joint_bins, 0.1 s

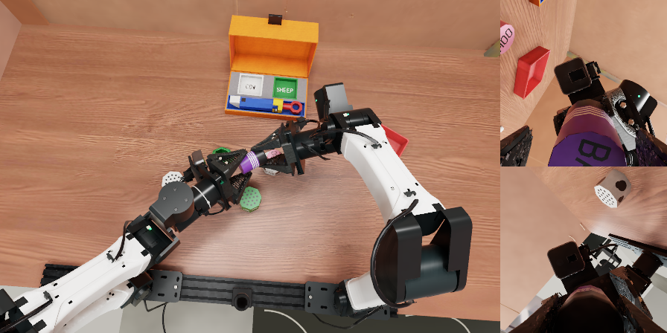R joints 15 101 73 -53 -68 55, 289 -15 190, -16 91 -38, -65 -39 -65, 37. L joints -38 63 19 34 5 -114, 266 16 192, 71 -68 -17, 39 18 90, 65. Camera 56 -8 814, 32 2 -95, 7 -100 1

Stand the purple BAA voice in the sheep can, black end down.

128 128 128 128 128 128 82 128 128 128 128 128 128 161
